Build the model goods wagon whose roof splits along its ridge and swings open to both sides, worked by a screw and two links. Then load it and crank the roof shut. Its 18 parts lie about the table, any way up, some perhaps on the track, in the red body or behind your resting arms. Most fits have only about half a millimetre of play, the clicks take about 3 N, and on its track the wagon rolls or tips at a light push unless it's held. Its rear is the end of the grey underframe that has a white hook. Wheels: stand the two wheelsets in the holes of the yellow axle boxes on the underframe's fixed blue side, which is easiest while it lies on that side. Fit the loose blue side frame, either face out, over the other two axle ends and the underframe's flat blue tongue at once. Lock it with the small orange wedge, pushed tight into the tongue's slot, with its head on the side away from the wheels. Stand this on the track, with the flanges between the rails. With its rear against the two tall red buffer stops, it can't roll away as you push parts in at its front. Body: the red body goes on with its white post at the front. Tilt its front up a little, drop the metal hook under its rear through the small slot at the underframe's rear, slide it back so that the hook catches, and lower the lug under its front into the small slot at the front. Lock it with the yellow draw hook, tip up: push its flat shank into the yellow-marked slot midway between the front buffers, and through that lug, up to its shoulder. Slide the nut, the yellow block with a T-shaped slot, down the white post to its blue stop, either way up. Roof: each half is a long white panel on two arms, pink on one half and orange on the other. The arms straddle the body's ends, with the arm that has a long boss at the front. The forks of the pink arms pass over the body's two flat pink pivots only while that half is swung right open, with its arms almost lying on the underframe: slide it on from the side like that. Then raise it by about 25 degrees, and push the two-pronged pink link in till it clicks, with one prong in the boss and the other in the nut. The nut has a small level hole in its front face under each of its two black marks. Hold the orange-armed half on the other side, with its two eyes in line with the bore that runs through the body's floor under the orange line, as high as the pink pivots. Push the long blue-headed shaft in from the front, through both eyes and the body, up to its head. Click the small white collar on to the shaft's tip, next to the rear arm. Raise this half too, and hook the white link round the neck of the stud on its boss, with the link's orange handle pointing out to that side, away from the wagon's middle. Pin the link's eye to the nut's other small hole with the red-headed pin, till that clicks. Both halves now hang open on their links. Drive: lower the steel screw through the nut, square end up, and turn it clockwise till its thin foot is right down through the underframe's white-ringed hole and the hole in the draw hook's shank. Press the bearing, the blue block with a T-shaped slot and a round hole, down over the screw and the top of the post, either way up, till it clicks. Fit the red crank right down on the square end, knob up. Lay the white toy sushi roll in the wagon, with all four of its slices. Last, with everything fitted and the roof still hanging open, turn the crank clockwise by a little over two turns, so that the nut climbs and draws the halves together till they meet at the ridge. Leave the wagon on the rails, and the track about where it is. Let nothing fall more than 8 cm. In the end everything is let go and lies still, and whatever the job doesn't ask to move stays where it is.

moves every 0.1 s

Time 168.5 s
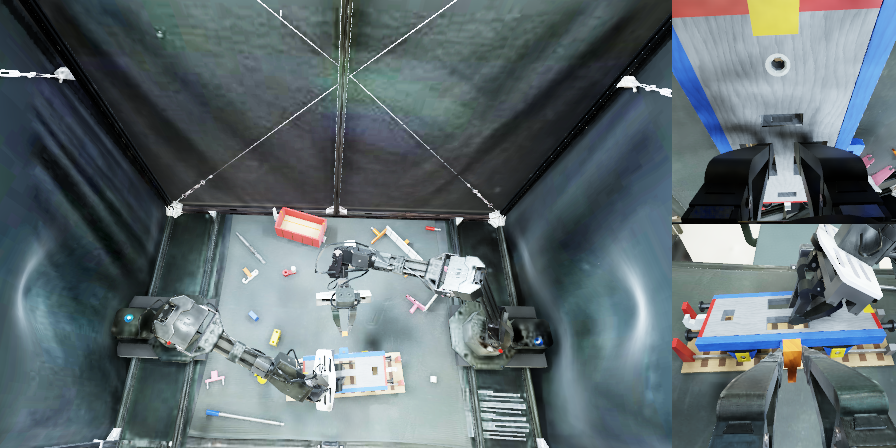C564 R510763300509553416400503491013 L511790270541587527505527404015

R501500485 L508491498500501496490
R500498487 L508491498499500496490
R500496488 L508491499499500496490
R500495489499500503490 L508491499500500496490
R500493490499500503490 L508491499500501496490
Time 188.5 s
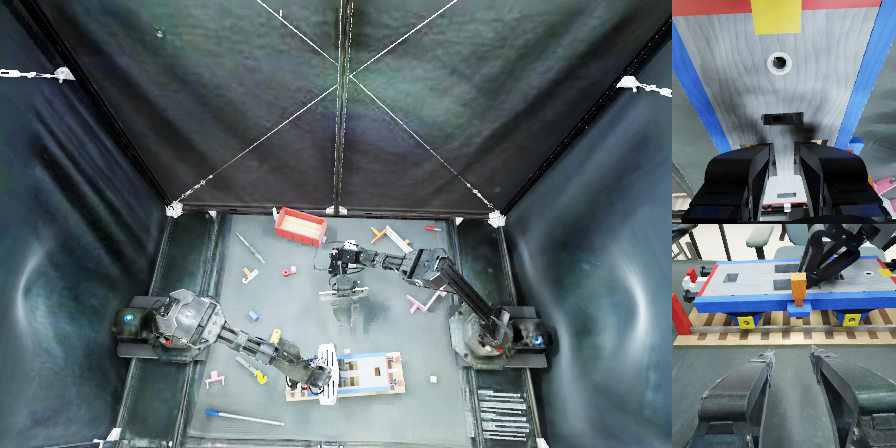C564 R512786309515529406401504486027 L514793270542591509507506400015

R498494502 L508485500498500495490
R498494501 L508486500499500495490
R498494501 L508487500499500496490
R497494502 L508486501499499496490
R497494502 L508486501499499495490
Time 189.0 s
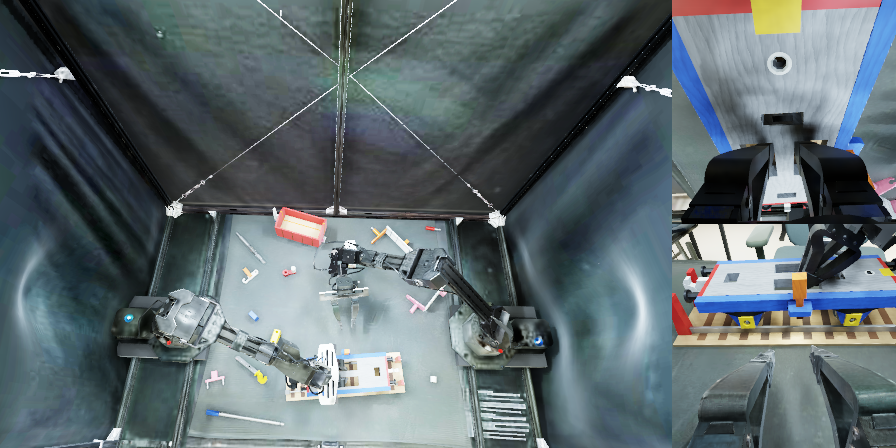C564 R512786309515529406401504486027 L513793270541591509507506400015

R498494502 L509486500499499495490
R498494502 L509487500499500495490
R498494501 L509486500498500495490
R498494502 L509486499498500495490
R498494501 L508486499498500495490
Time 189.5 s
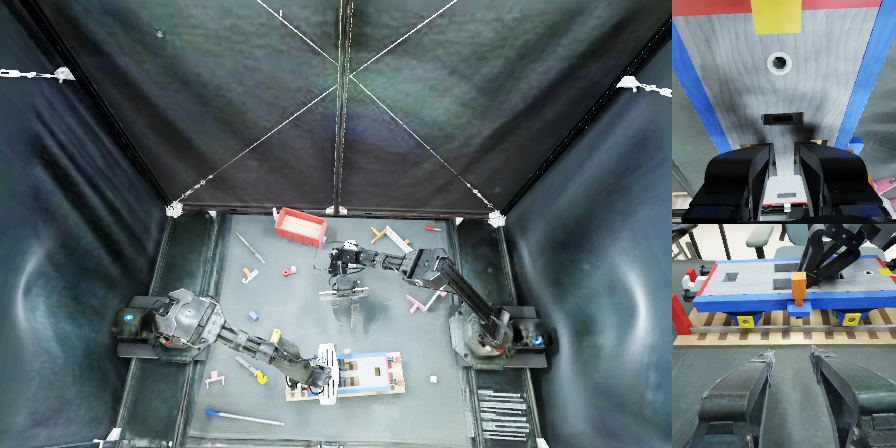C564 R512786309515529406401504486027 L514793270542590508508506400015

R498494501 L508486500499500496490
R498494502 L508486500499500496490
R498495501 L508486499499500495490
R498495501 L510485500499499495490
R498495501 L509486500499499495490
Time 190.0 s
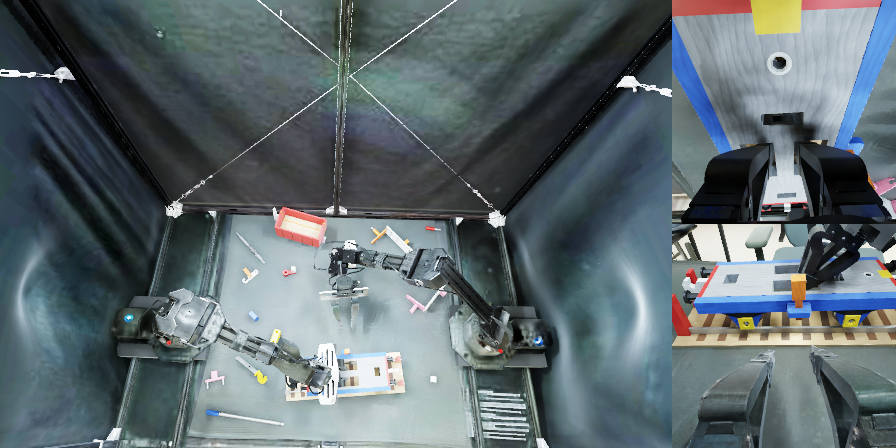C564 R512785309514529405401503486027 L513793270541591509507506400015

R498495502 L509486499499500495490
R498495502 L510486500499500495490
R498495502 L510485499498500495490
R499495501 L510484499498500495490
R499495501 L509486500499500495490
R498496502 L509485499499500495490
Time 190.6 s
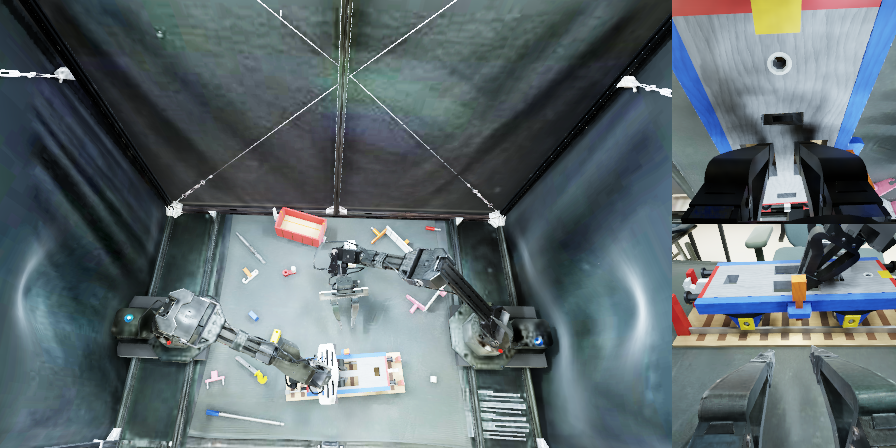C564 R512785310514529405401503486027 L513793270541591508507506400015

R499496501 L510486499499500495490
R499496501 L510485500499499495490
R499496501 L509486500499499495490
R499496501 L510485500499499495490
R499496501 L510485498498500495490
R499495501 L510485499498500495490
R500497500 L510484499498500494490
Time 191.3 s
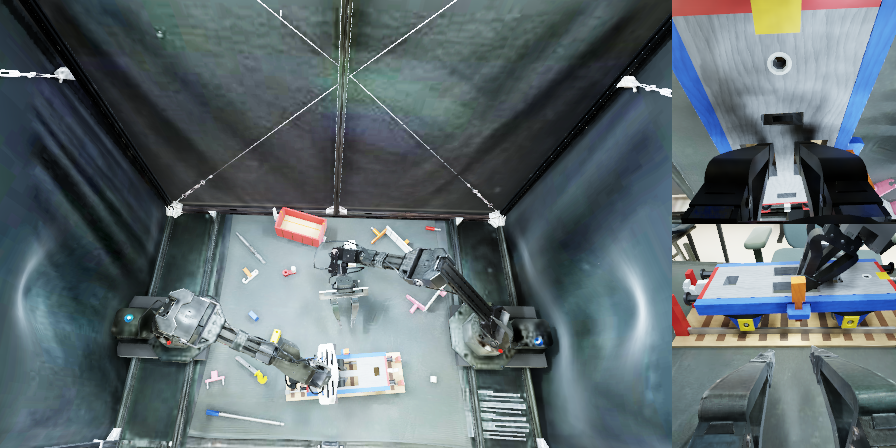C564 R512785310514529405401502486027 L513793270541591508507506400015

R499497501 L510485500499499494490
R499497501 L510486500499499495490
R500497501 L509485500499500495490
R499497500 L509486499499500495490
R499497501 L509486499499500495490
R499497501 L509486499499500495490
R499497500 L509486499498500495490
R499497501 L509486499498500495490
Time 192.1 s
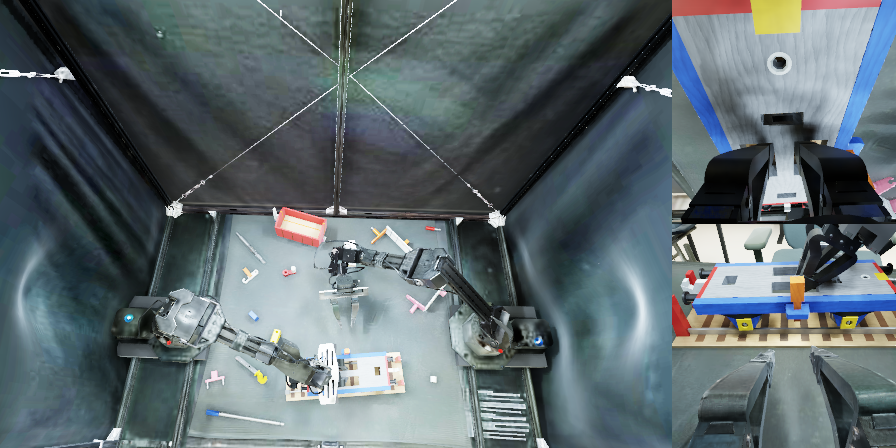C564 R512785310514528405401502486027 L514793270542591508508506400015

R499497501 L509485499499500495490
R499498500 L508486499499500496490
R499497500 L508486500499500495490
L509487500499500495490
L509486500499500495490
L509485500499500495490
L508486500499499495490
L509486499499500495490
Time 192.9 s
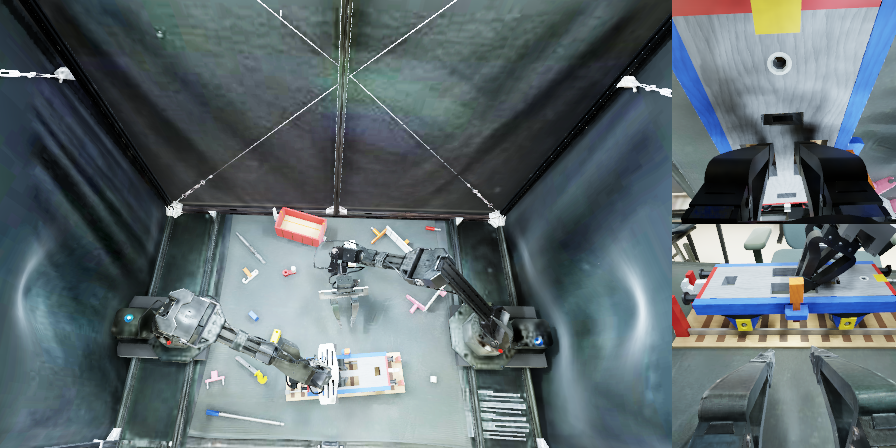C564 R512784310514528405401502486027 L514793270542590509508506400015

L509486499499500495490
L508486498498500495490
L508486499499500496490
L509486499499500496490
L508487500499500496490
L510485499498500495490
L510485499498500495490
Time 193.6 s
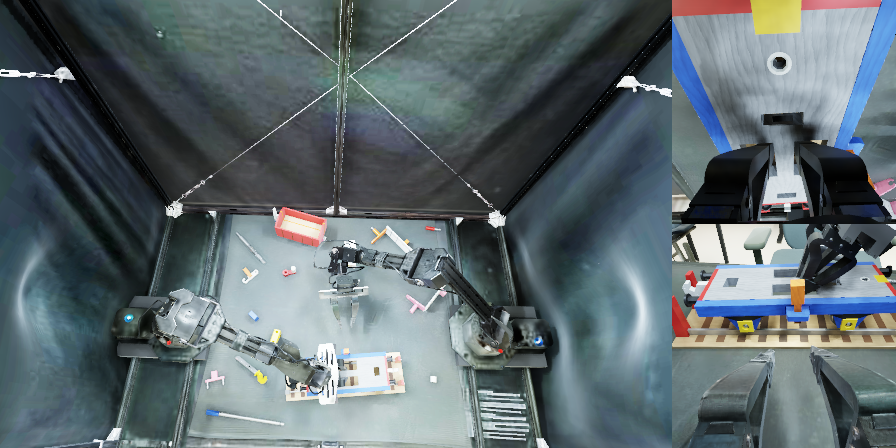C564 R512784310513529405401502486027 L513793270541591509507506400015

L510485499499500494490
L510485499499500494490
L510485499499500495490
L509485500498499495490
L509485499499499495490
L509485499499499495490
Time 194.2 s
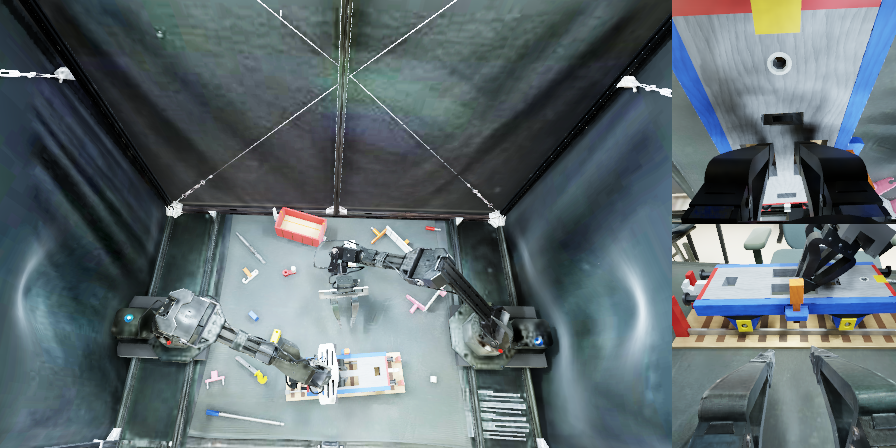C564 R512784310513529405401502486027 L513793270541591509507506400015

L509485499498500495490
L509486499499500495490
L509485498498500495490
L509485499499500495490
L510485499499500495490
L514483500499500494490
L518479500498500492490
L519486502499500493490
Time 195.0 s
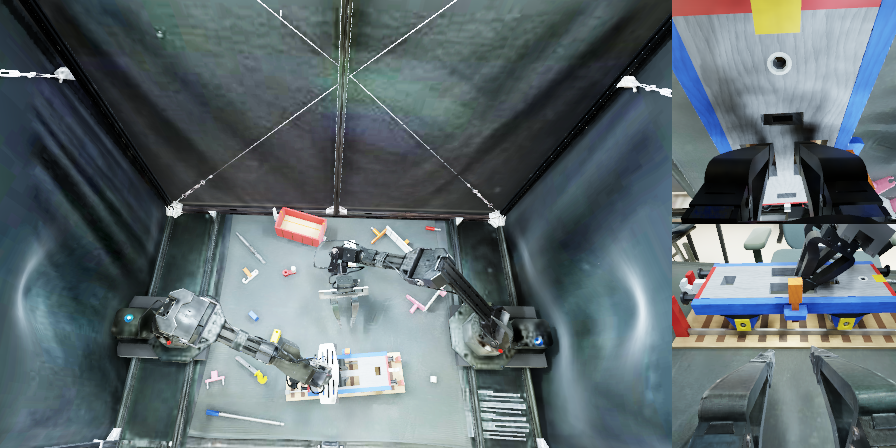C564 R512784310513529405401502486027 L514793270542590508508506400015

L519490500499501494490
L516492501499501495490
L513495499499500496490
L512495499499499496490
L510498500499499496490
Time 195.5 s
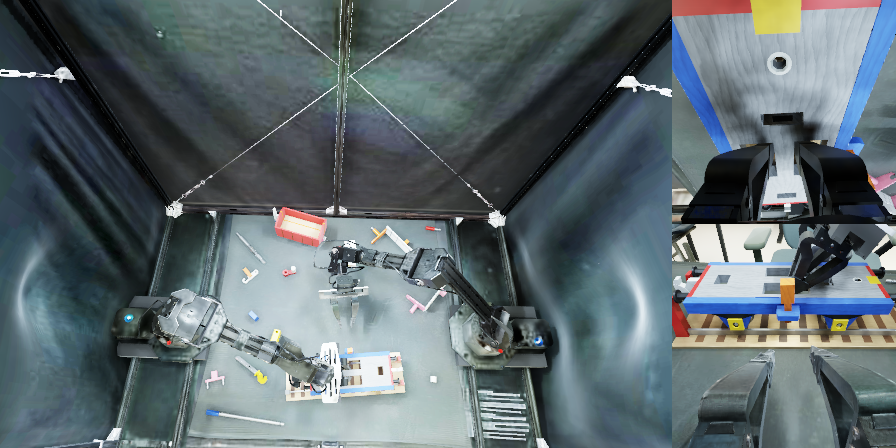C564 R512784310513529405401502486027 L516793270544590508507505400015

L509498500499500496490
L507500501
L506500501
L506500501
L507496501
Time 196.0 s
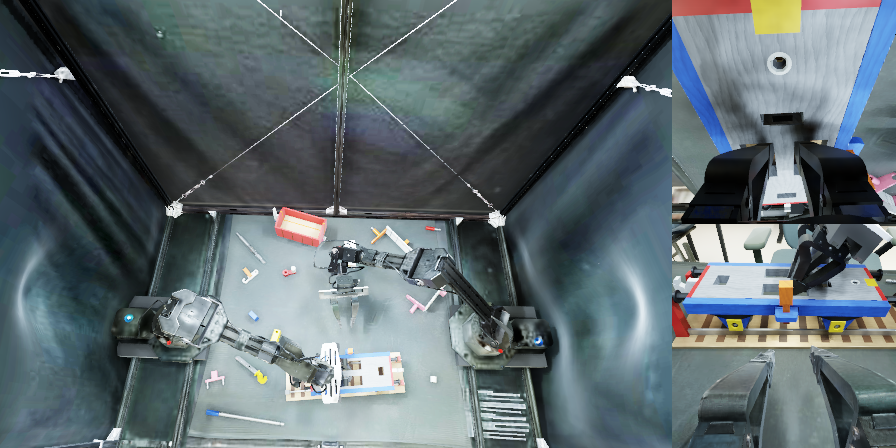C564 R512784310513529405401502486027 L516793270544589507507505400015

L508492498
L508492498499500497490
L509493498499500497490
L510491497499500496490
L510491498499500496490
L510491497499500496490
L510491498499500496490
L510491498499500496490
L510491498499500496490
L510491498499500496490
L510491498499500496490
L510491497499500496490
L510491498499500496490
L510491498499500496490
L512493498499500496490
L513494496500500496490
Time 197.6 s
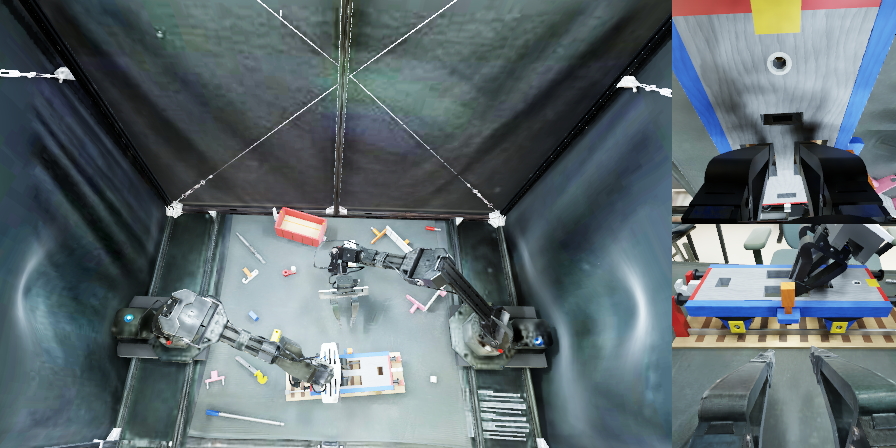C564 R512784310513529405401502487027 L516794270543590508507505400015

L513495496500500497490
L512495496500500496490
L510496498499500497490
L507499498
L506499498
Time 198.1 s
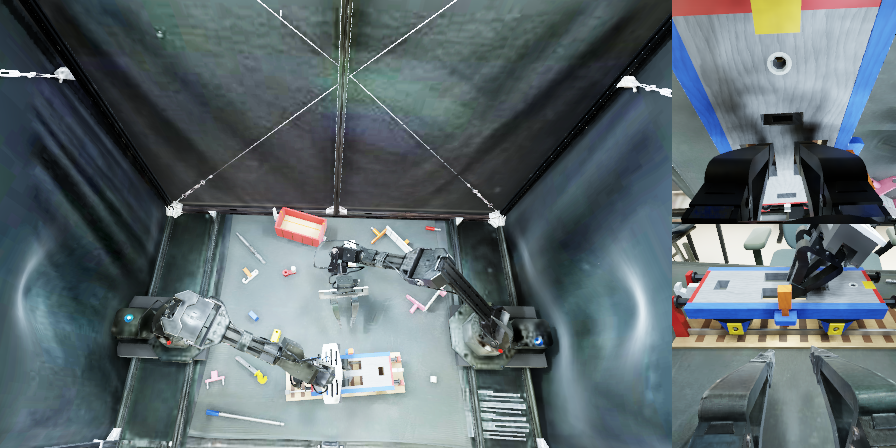C564 R512784310513529405401502487027 L517795270543590508507505400015

L506499498
L506500499
L506500500
L505499499
L506496498
L507494498
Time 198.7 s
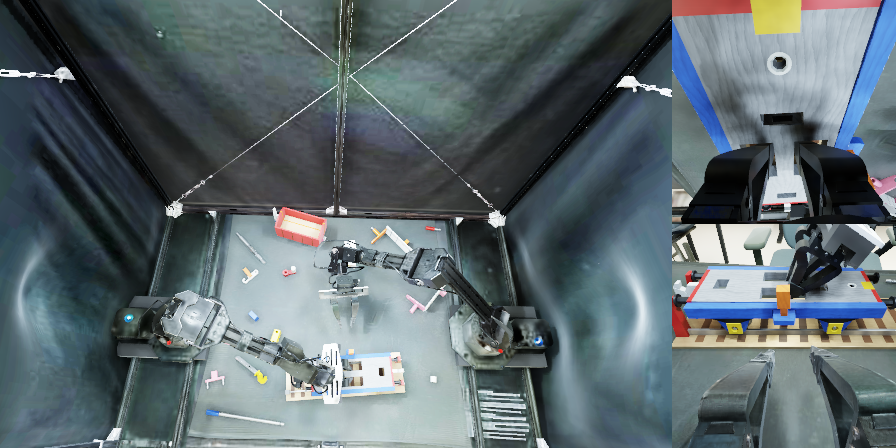C564 R512784310513529405401502486027 L517795270544590508507505400015

L507494499
L507495498
L508495499500500497490
L508494498500500497490
L508494499500500497490
L509494499499500497490
L508495498499500497490
L508494498499500496490
L508495498500500497490
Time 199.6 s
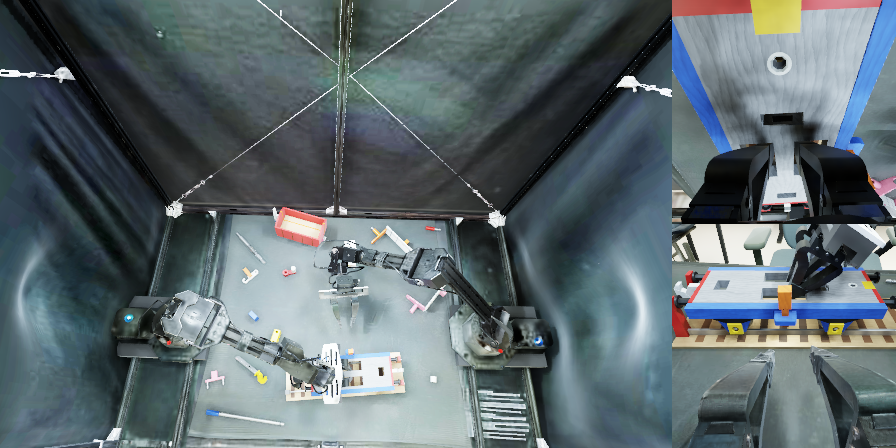C564 R512784310513529405401502486027 L517795270543590508507505400015

L508494499500500497490
L507495499500500497490
L508495499500500497490
L508495499499500497490
L509494499499500497514
L508495498499500497514
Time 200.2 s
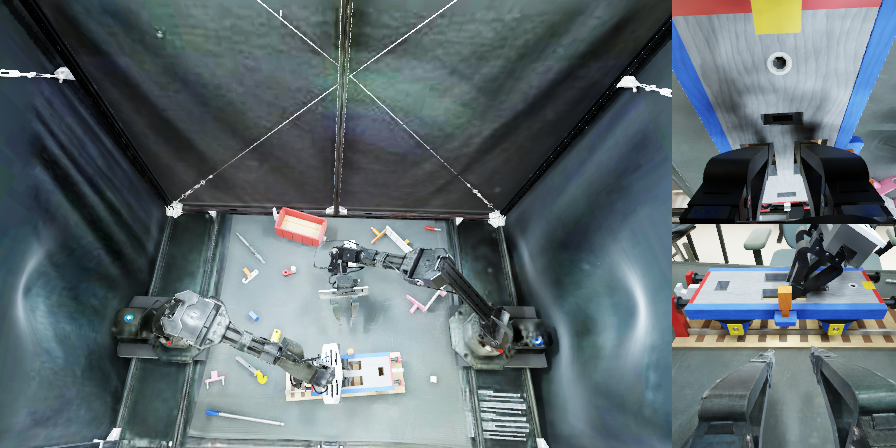C564 R512784310513529405401502486027 L517795270543590508507505400021

L508495498500500497511
L508495498500500497500
L508494497499501497500
L508495498499500497500
L508495498499500497500
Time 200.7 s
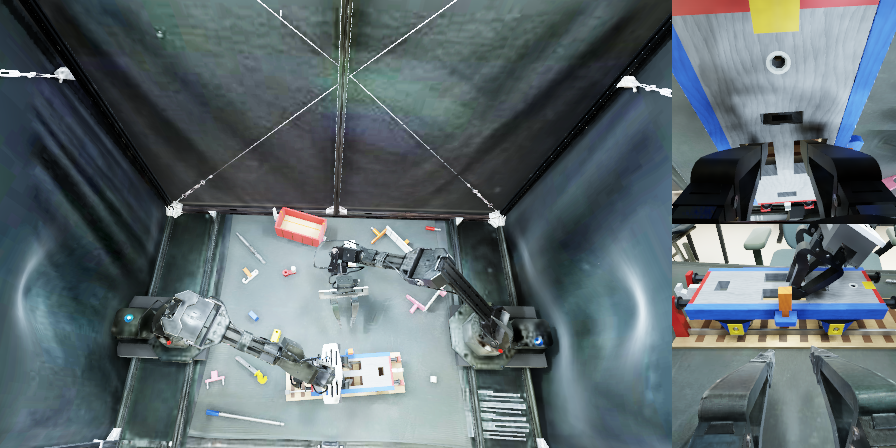C564 R512784310513529405401502486027 L517795270543590508507506400027

L504488497499500497500
L499480497499500497500
L497473497499500496500
L494472496499500497500
L492472494
L492473493
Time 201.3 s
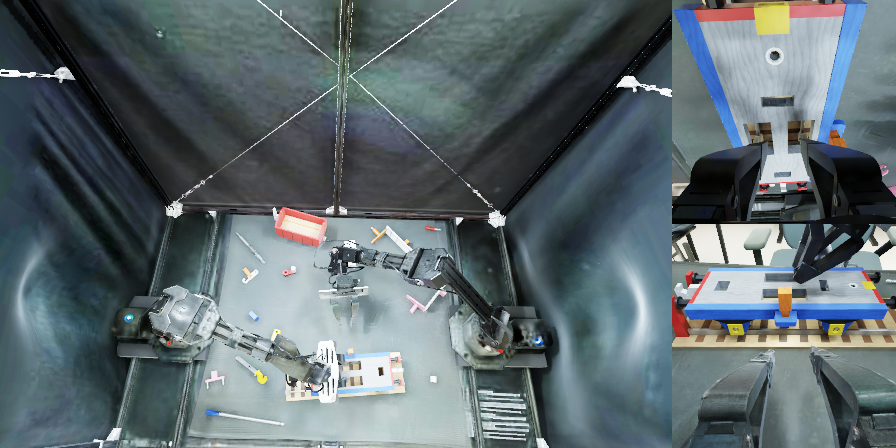C564 R512784310513529405401502486027 L514786271544589508508505400027

L495481493
L499488495
L502493495
L503494496
L503494495
L503494496
L503494496
L503493496500501497500
L503494496
L504494495499501497500
L504493495499501497500
L504494495
L503494496
R497482507502505498500 L498485496498494500500
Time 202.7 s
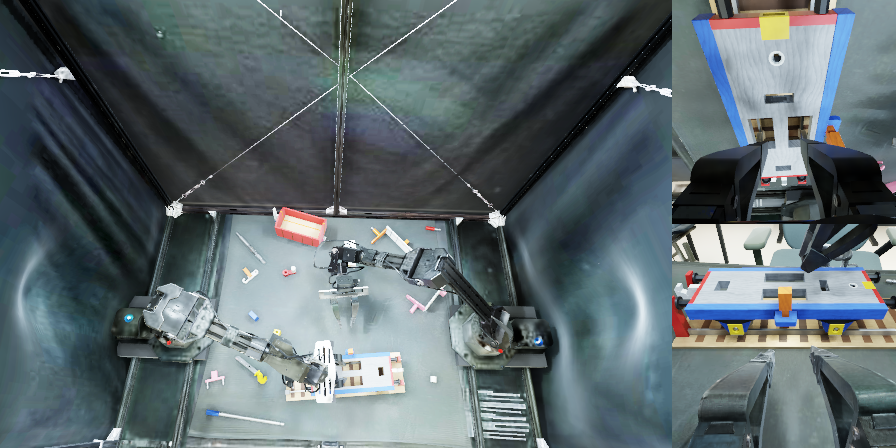C564 R512784310513529405401502486027 L512784270544589508508505400027

R493465513503510497500 L493474496496488502500
R489466523504516496500 L489475496495483503500
R487479529504520495500 L490482495494481502500
R487493531505522493500 L489489495494480503500
R486498531505522493500 L489490495494480503500
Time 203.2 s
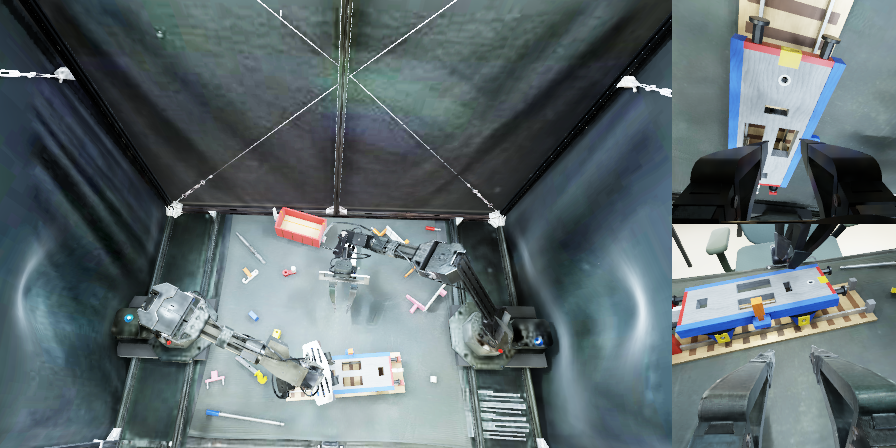C564 R507774320492535407401510512027 L505780271531594514536502407027

R486499530505522494500 L489491495494480503500
R486499531505522494500 L490490496494480503500
R485499531505523494500 L490490495493480503500
R485500531505523493500 L490491495493480503500
R486500530505522493500 L490491496494479503500
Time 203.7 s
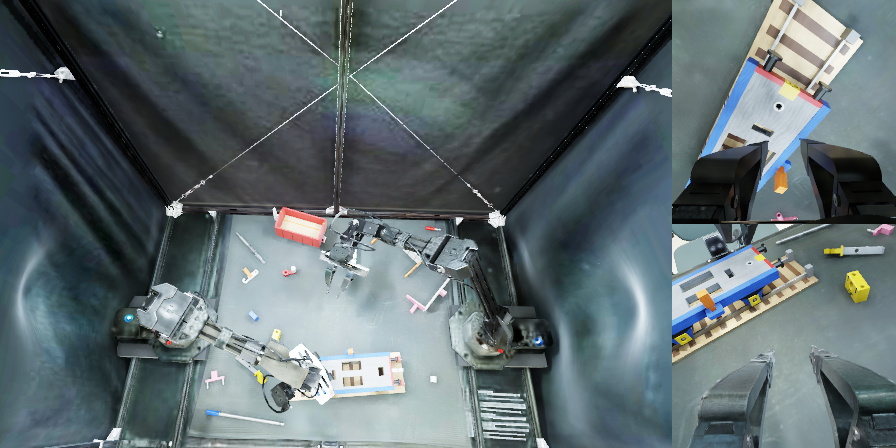C564 R502774333467545417412517544027 L498780272516598515563501423027

R486500532505522494500 L490491496494479503500
R486499532505522494500 L490492496494480503500
R486500532505522494500 L490492497494479503500
R486499533505522494500 L491491498493478503500
R487501532505523493500 L491491498493478503500
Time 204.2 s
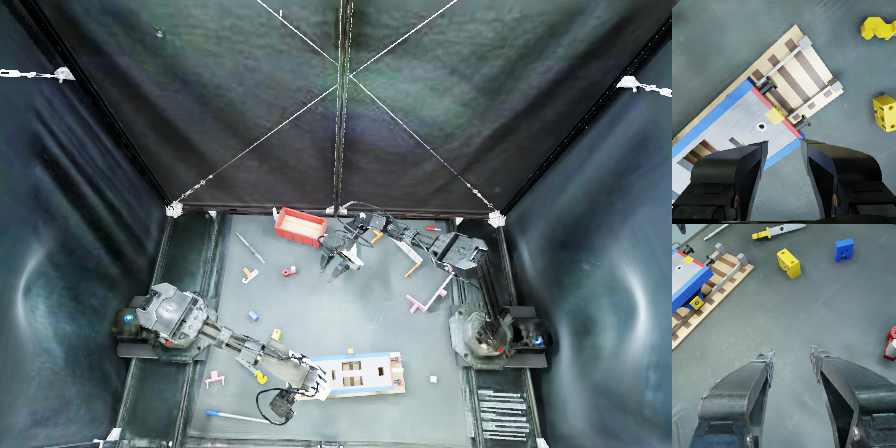C564 R497774346447555435433521571027 L491780272502599511584505446027

R487501533506523493500 L491492500494478503500
R487500532506522494500 L491493501494478504500
R487500532506521494500 L490494501494478504500
R487499533506521494500 L490495502494478504500
R486498533506521494500 L488495502494478504500
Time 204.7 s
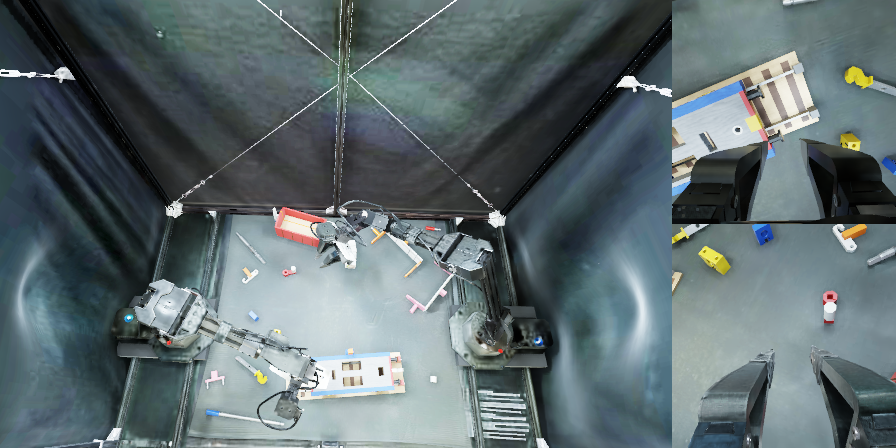C564 R493775359437566459463521591027 L484779273490599502596510475027

R484496533507521495500 L488496502494478504500
R483494531508521495500 L487497501494477505500
R483494531508521495500 L487498501494477505500
R482492531509520495500 L487497501495478505500
R482495531508520495500 L487498502495478505500
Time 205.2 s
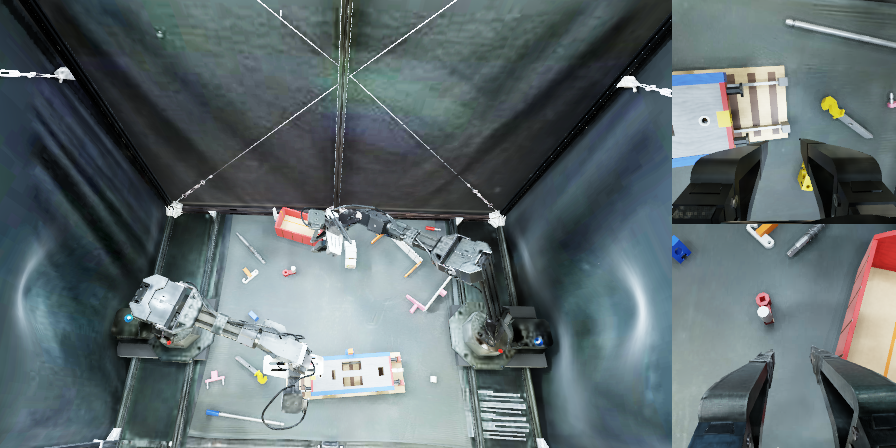C564 R488774371435574484494516599027 L478779275482598491598519503027

R483497532508520495500 L487498501494478506500
R483501532508520494500 L487499501494477506500
R484512530508517494505 L488499502495477505500
R485522527507515495505 L488498501495477505500
R489517517505509497500 L488499501495478505500
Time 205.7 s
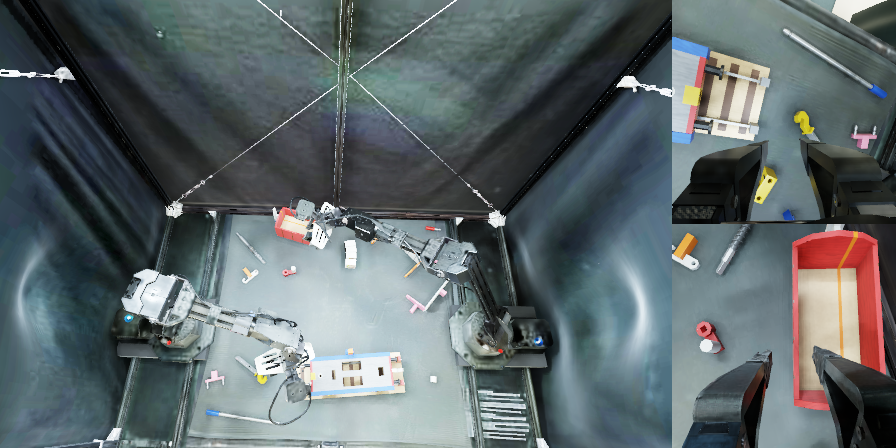C564 R483777383442581511527507596032 L469779276476594476588532535027

R493508508504504499500 L488499501495477505500
R495501503 L488500501494478505500
R495500502 L488500501494477506500
R495500501 L488502501495477506500
R495500501 L488503502495477506500
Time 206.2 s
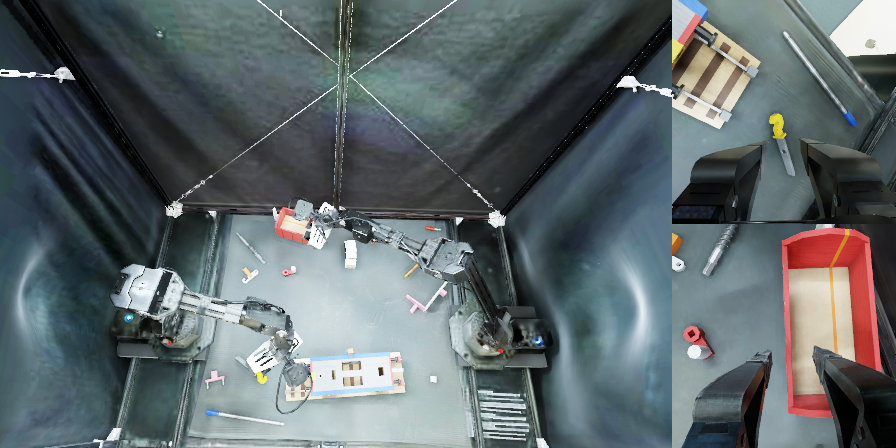C564 R482778384443581513529504596032 L460780277476589461568544558027

R495500500 L488512501495478505500
R495501500 L489520502495477506500
R496501501 L494525501497484504500
R496501501 L499525502499490502500
R496500501 L502523501500495501500
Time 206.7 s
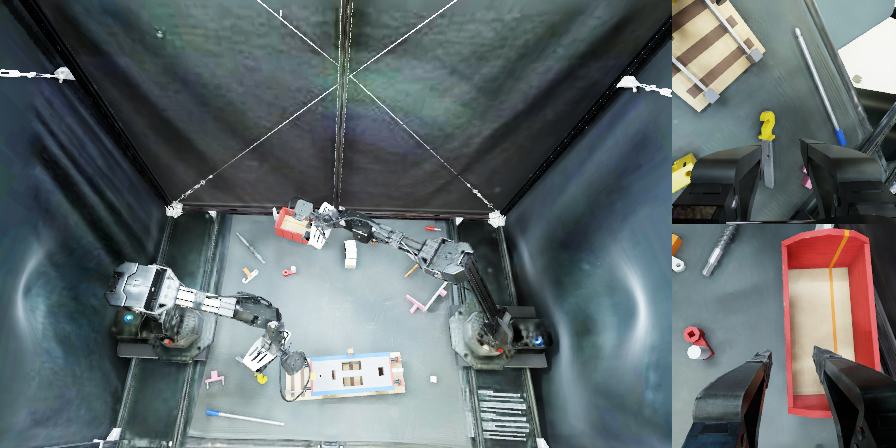C564 R482778384443581514529504596032 L455787278481585451551551569027

R496500500 L502522502500496501500
R496501501 L502519502500497501500
R497500500 L503516502
R497499500 L503514502
R497499500 L502514502500497501500
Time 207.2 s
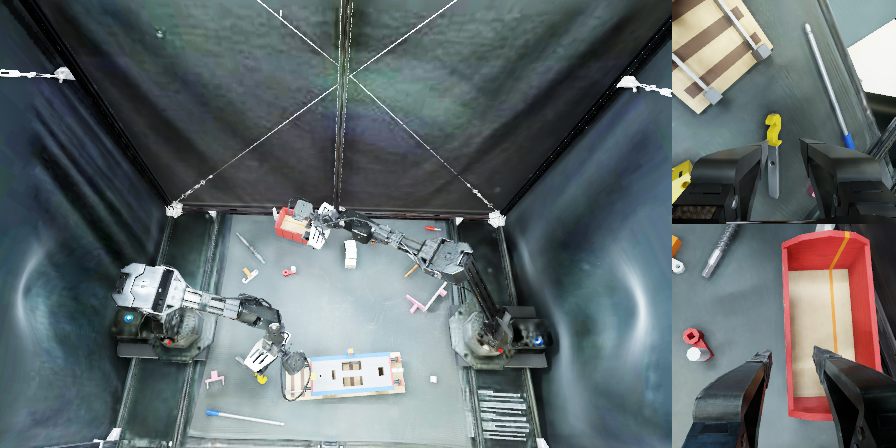C564 R482778384443581514529504596032 L455793278481585450549552570027

R498500500 L502514502501497501500
R498499500 L503514503
R497498500 L503511503
R498499500 L502508502
R498500500 L502506502
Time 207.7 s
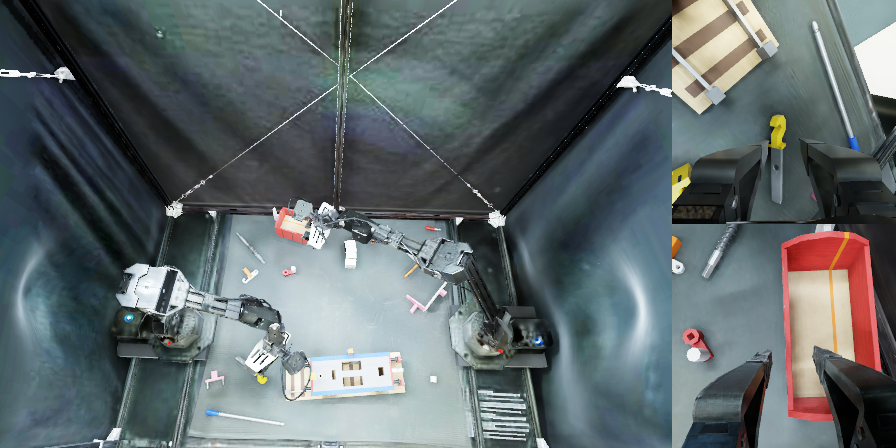C564 R482778384443581514529504596032 L455795278482585450548552571027

R498499500 L502506502
R498499500 L502506501
L502506502
R498500500 L503505502
R498500500 L502505502
R498500500 L502505502
R498499500 L503505502
L503504502
L502504501
L502502501
L501502501
L501502501
L501502501
L501502501
L501501501
L501502501
L501502501
L502501501
hold
L499509498
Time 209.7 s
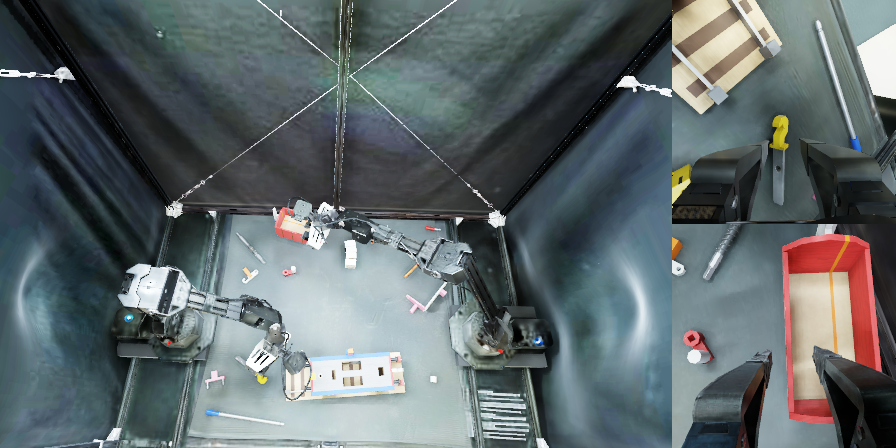C564 R481778384442580514529504596032 L455796278482585451548552571027

L496517495500500501500
L496521493
L497520492
L497513493
L497511494
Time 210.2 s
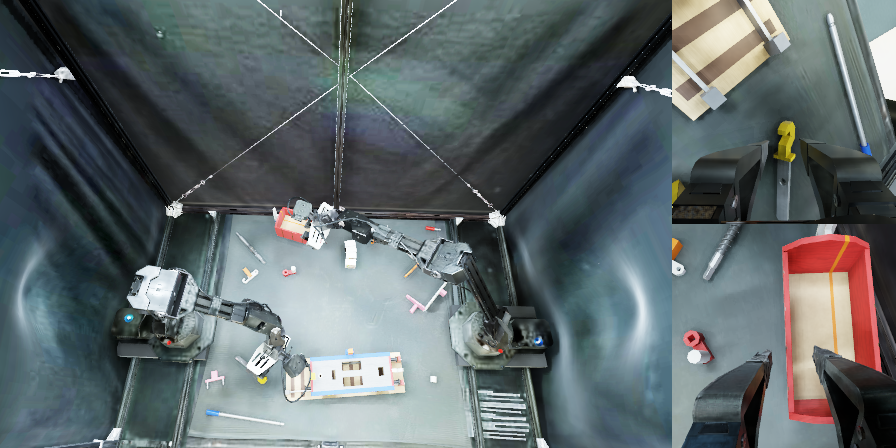C564 R481778384442580514529504596032 L454803276482585450547552571027

L498510495
L497509495
L498508495
L497508496
L498509496
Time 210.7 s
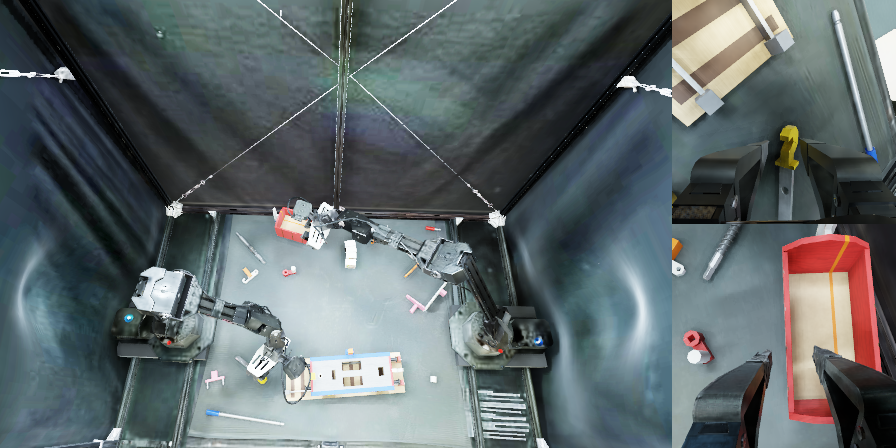C564 R481778384442580514529504596032 L454805275482585450547552571027

L497509496
L497506496
L497504497
L499501498
L501500498500500500500
L502500498
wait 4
L501501498500501499493
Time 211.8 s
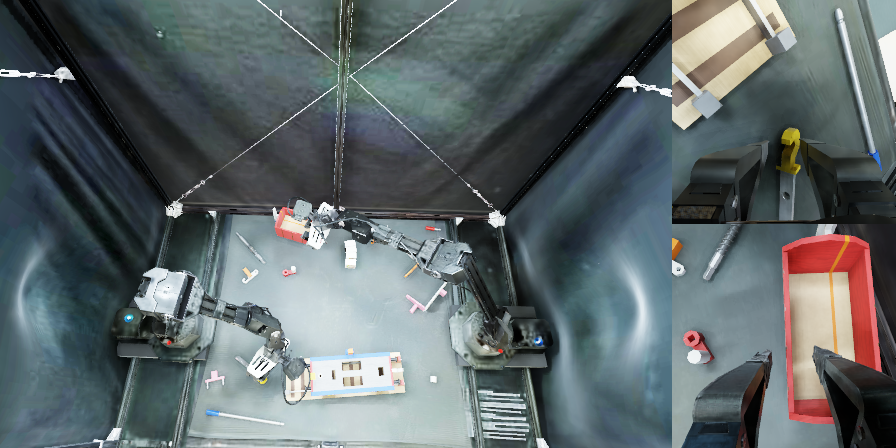C564 R481778384442580514529504596032 L454807275482585450546552572026

L503502497500501499493
L500504498500501500487
L497504500500501501491
L497504500500501500495
L497504500
